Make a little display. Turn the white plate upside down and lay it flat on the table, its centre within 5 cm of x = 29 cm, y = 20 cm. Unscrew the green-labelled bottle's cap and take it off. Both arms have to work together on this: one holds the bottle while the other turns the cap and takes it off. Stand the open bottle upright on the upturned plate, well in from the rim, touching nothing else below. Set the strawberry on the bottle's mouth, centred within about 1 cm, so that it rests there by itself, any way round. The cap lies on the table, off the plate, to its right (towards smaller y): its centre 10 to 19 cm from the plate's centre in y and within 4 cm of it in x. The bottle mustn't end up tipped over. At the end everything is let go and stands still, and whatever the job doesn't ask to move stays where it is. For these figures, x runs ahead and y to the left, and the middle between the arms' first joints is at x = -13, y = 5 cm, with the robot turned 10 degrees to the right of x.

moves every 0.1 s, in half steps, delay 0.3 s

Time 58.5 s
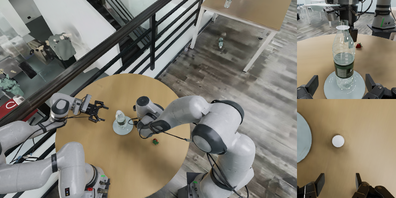C559 R499784360501600500598499518063e566640303 L435765376590541486485500401089e338685282

R523500470
R520500477
R520502477499498502500
R525502470
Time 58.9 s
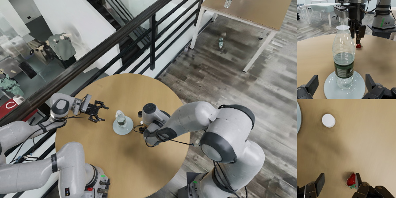C559 R507784349501600500598499520063e570636296 L435765376590541486485500401089e338685282

R518500479
R512500485500498500500
R510502489
R510502489
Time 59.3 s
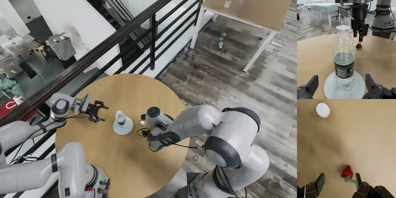C559 R512784344500600500598500521063e572634292 L435765376590541486485500401089e338685282

R510500491
R508500490
R508500488499498502500
R506500489
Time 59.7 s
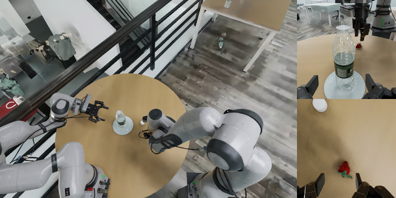C559 R514785342501600500597499522063e573633290 L435765376590541486485500401089e338685282

R503498497
hold
hold
hold
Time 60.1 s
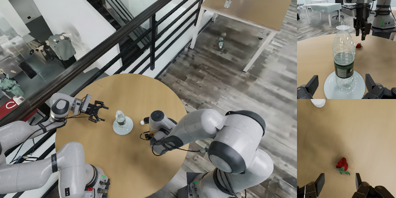C559 R516785340500600500597500523063e573632288 L435765376590541486485500401089e338685282

hold
R499514502500490500500
R499528502500480500500
R498544506500478500500
R501546511500478500500
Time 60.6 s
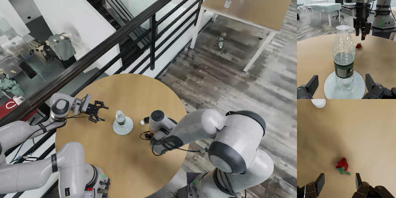C559 R516785340500600500597500525063e573633289 L435765376590541486485500401089e338685282

R499538510500486500494
R498532506500494500494
R499526502500498500491
R497526501
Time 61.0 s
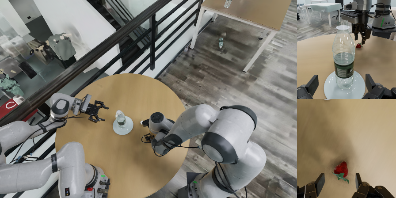C559 R516793341500600500592500539062e570636296 L435765376590541486485500401089e338685282

R499516502502500501460
R497508501502500501460
R500500500502500501460
R500500500500500500460
